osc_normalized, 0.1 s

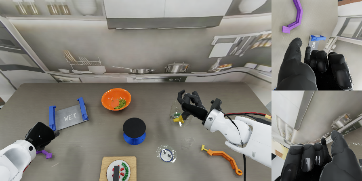R 579 -256 233, 97 -24 2, -24 -97 2, 28, tips -21 -132 176, -22 -176 176, -13 -137 112, 1 -131 102, 13 -132 90. L 399 356 111, 13 30 -95, 97 -22 6, 32, tips -2 130 183, -4 177 182, 2 139 117, 13 138 106, 27 128 86. Camera 118 -33 696, 71 2 -70, 2 -100 -1

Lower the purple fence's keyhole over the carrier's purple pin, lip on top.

[0.000, 0.000, 0.000, 0.000, 0.000, 0.000, 0.33, 0.000, 0.000, 0.000, 0.000, 0.000, 0.000, 0.000, 0.000, 0.000, 0.000, 0.000, 0.000, 0.000, 0.000, 0.000, -0.009, 0.042, -0.040, 0.037, 0.005, -0.101, 0.26, 0.000, 0.000, 0.000, 0.000, 0.000, 0.000, 0.000, 0.000, 0.000, 0.000, 0.000, 0.000, 0.000, 0.000, 0.000]
